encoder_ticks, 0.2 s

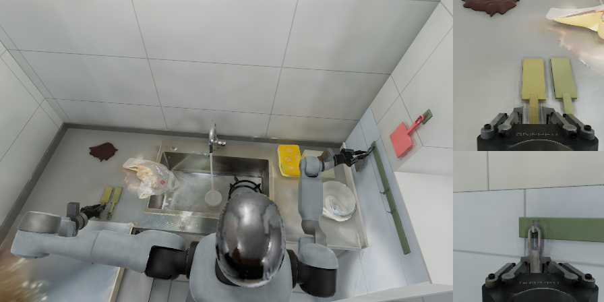R joints -41 77 28 81 13 -16 70, 584 -589 455, 31 -95 1, -95 -31 0, 14. L joints 62 15 51 -79 -106 -21 27, 305 703 213, 67 -1 -74, 0 -100 1, 28. Camera -149 42 1443, 57 3 -82, 8 -100 2
1581,2920,2365,2964,2195,1865,2846,14,2748,2214,2623,1154,846,1810,2355,28

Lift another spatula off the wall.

1582,2920,2365,2964,2195,1865,2846,0,2748,2214,2624,1153,844,1807,2355,29
